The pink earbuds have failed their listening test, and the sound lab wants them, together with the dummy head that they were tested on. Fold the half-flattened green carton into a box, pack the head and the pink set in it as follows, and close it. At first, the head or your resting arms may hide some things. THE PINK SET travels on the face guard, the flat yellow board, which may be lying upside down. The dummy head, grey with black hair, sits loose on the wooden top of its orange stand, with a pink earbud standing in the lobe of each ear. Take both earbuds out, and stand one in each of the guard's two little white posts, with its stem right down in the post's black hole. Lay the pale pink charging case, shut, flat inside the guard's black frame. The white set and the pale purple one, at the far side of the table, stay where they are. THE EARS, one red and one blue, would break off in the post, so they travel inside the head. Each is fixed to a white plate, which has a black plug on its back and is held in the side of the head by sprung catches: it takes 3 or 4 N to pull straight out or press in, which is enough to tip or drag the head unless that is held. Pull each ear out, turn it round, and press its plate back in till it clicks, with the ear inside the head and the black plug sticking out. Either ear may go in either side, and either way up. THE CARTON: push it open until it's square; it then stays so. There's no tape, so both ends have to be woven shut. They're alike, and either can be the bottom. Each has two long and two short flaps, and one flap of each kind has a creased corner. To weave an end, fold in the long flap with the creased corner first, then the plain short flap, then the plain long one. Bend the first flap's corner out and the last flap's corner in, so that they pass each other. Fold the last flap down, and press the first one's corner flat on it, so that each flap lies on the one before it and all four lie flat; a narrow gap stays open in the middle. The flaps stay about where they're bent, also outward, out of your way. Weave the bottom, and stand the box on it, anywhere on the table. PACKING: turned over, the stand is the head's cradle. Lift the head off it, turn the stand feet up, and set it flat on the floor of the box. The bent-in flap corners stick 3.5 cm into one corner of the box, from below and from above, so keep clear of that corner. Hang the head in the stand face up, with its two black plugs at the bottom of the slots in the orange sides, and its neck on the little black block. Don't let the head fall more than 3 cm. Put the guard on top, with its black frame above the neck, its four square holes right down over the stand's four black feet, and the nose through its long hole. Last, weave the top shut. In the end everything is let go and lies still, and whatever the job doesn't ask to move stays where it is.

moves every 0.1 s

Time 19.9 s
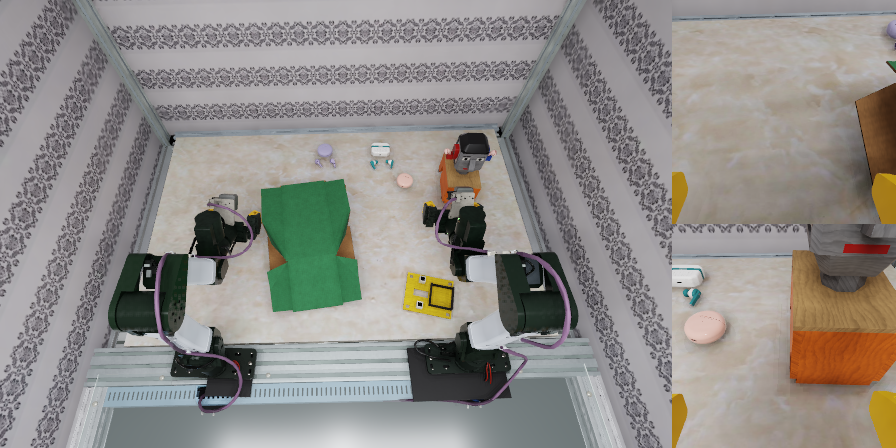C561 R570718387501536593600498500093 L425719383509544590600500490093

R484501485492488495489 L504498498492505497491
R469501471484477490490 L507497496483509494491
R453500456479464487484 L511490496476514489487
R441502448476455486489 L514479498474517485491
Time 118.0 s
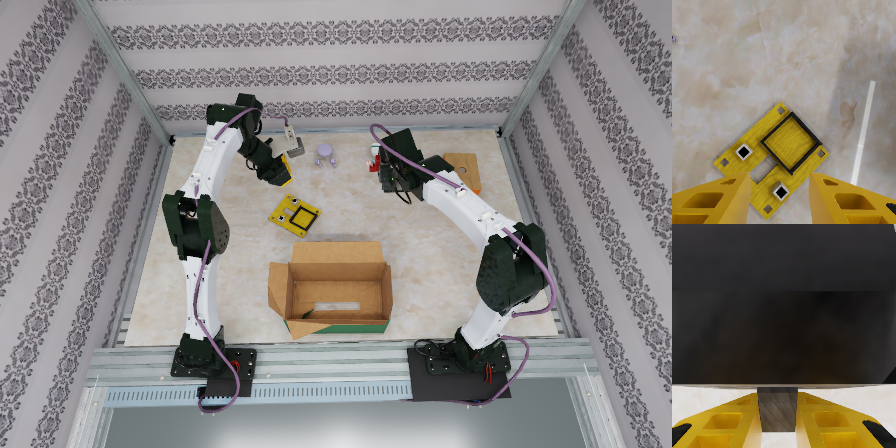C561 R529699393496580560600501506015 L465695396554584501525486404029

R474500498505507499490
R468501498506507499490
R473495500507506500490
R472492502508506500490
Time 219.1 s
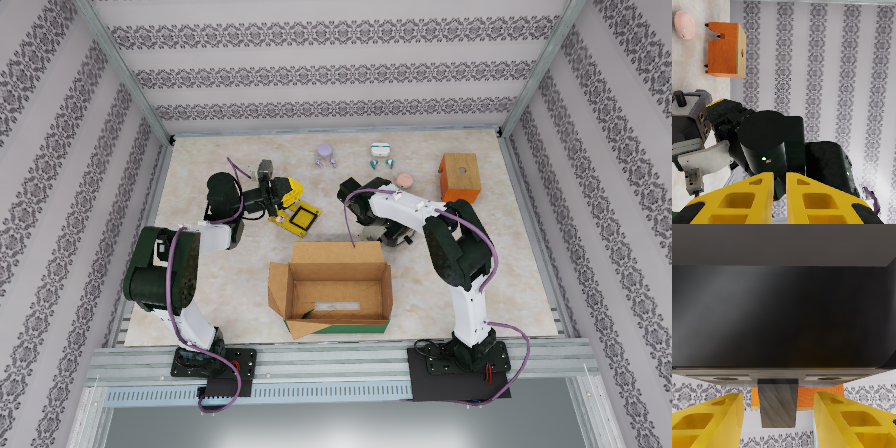C561 R544720377558573536445503583035 L474687380595501531500400502006

R493479496
R491471494
R491468491
R509473498497507505505
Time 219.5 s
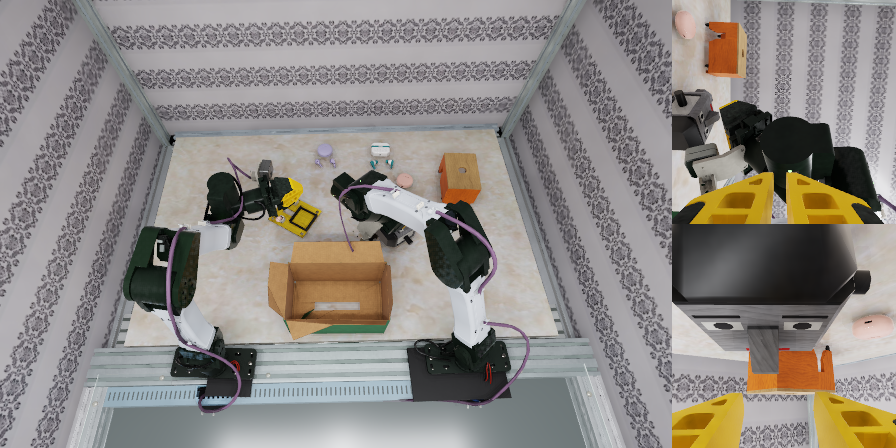C561 R540714377557573538444502583035 L474687380595501531500400502006

R525477506494514510505
R547485520492522519510
R565491530491527525507
R571499533492527529511
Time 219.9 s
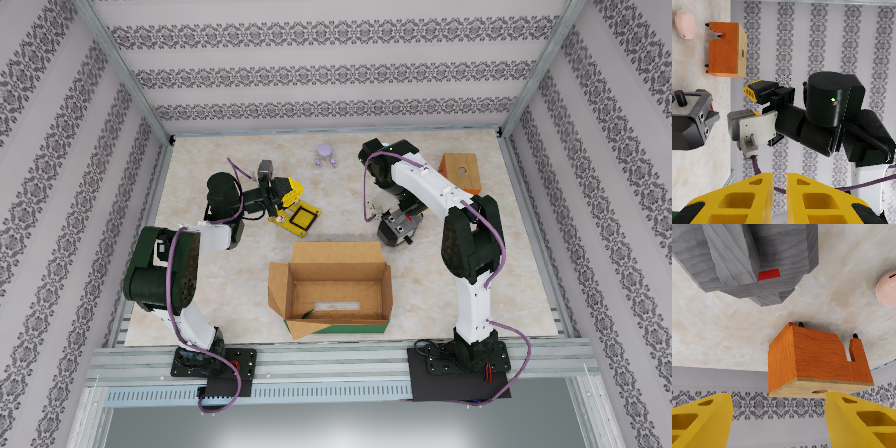C561 R555707385549585521466496594048 L474687380595501531500400502006

R564504533493523532507
R556506533497518533511
R552506535501514535507
R552504537506511534511
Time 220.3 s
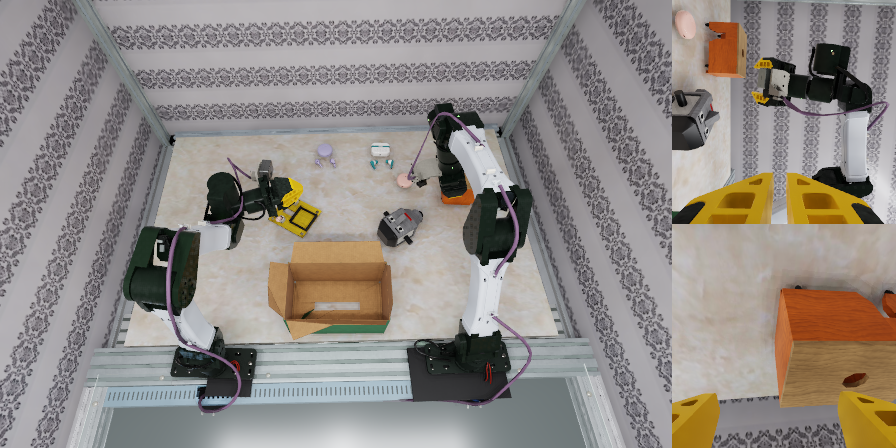C561 R578708397525596510495491599062 L474687380595501531500400502006

R552502540510509534508
R530501529509503524500
R507501517506498516500
R490500508504495509500
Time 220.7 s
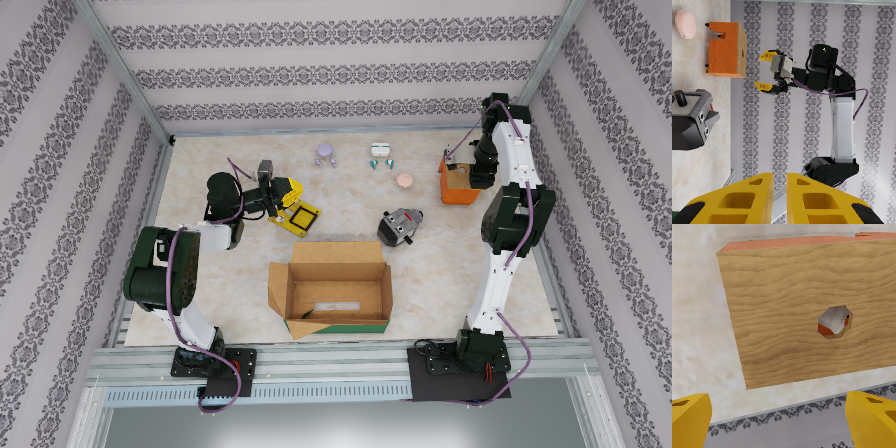C561 R592709403506599514508485599068 L474687380595501531500400502006

R484499508504494506500
R490499507504496504500
R495499507503497503500
R498499506503498502500
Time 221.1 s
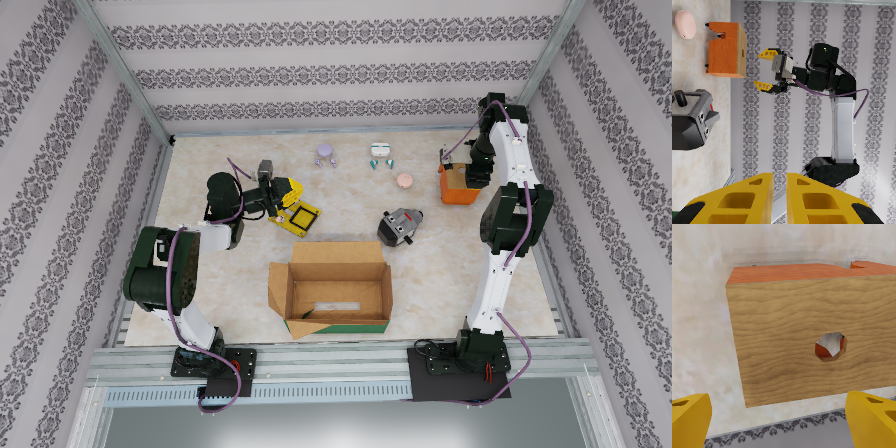C561 R589709404501599515505485599068 L474687380595501531500400502006

R499499506503499501500
R501499505
R501499503
hold
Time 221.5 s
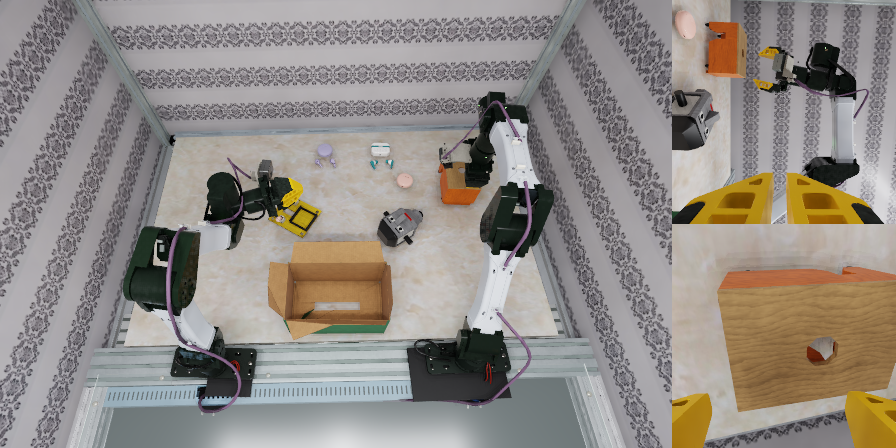C561 R588709405500599517505483599068 L474687380595501531500400502006

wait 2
R501500498
R501501498
R501500498
hold
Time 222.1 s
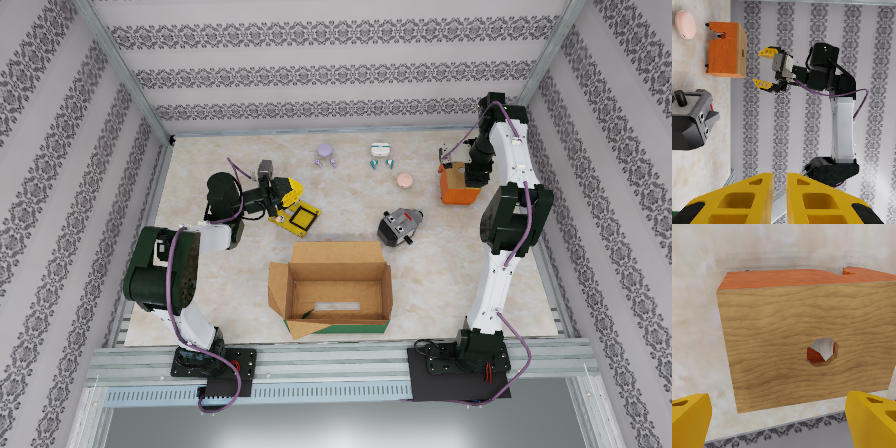C561 R588709405500599517505483598068 L474687380595501531500400502006

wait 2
R500506500497500500500
R500513500495500500500
R500518502493500500500
R500522501491500500500
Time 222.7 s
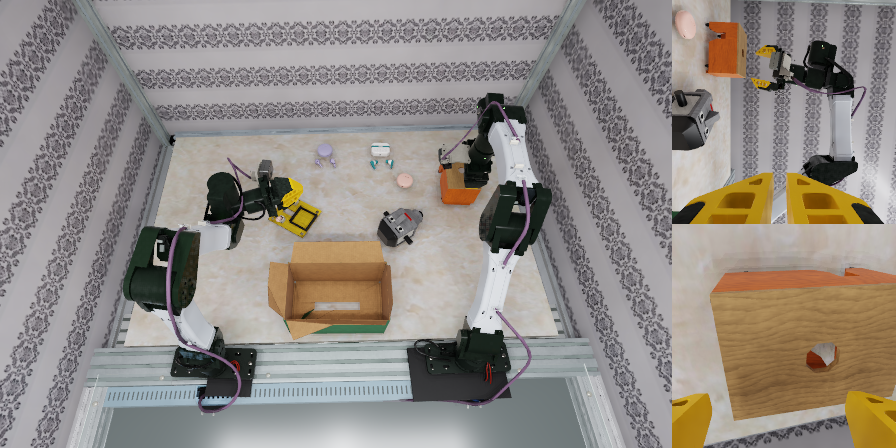C561 R588712406500599515505485599068 L474687380595501531500400502006

R500520499491500500500
R499512496493500500500
R499506495495500500500
R499505496496500500500
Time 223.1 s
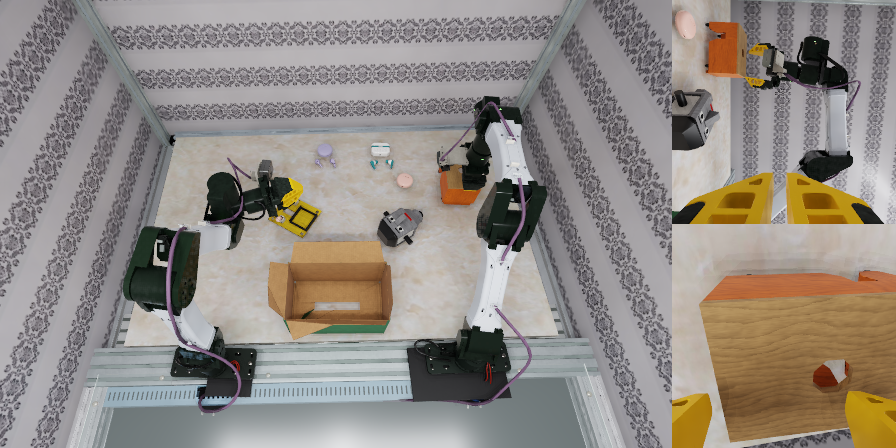C561 R588715406500599511505489599068 L474687380595501531500400502006

R499508497495500500500
R499510497494500500500
R500513496493500500500
R499514495493500500500
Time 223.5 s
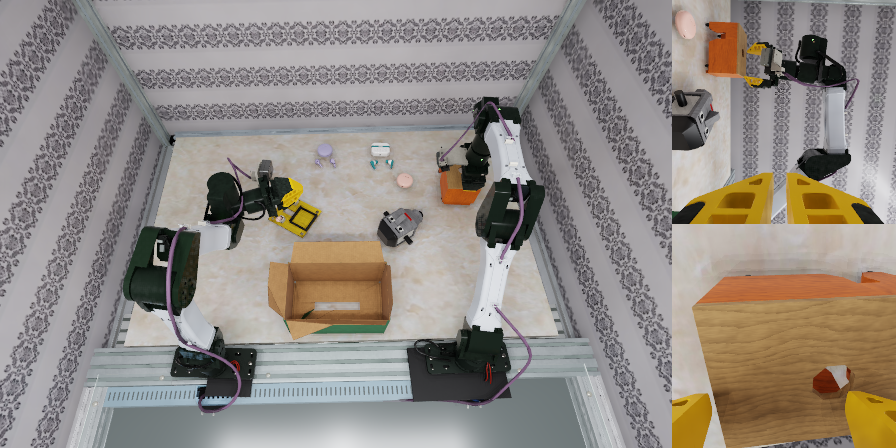C561 R588717406499600509505491600068 L474687380595501531500400502006

R499514494492500500500
R499510495494500500500
R499507496495500500500
R499505495495500499500
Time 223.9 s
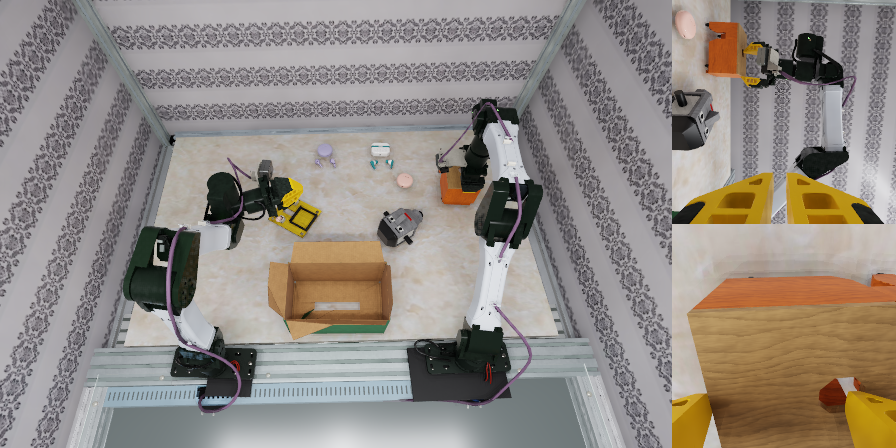C561 R588719406499600507505493600068 L474687380595501531500400502006

R499505495496500499500
R499505496496500499500
R499506495496499499500
R499505496496499499500
